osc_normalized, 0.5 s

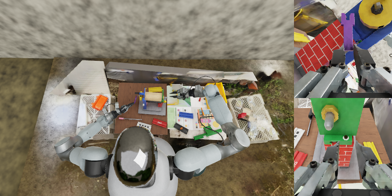R 475 -205 236, 7 86 -50, 100 -7 2, 23. L 423 93 157, 49 -86 14, -59 -21 78, 13. Camera 63 -34 1337, 33 1 -94, 3 -100 0

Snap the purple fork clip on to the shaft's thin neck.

[0.000, 0.000, 0.000, 0.000, 0.000, 0.000, 0.49, -0.209, -0.150, 0.229, -0.476, 0.130, 0.119, 1.00]
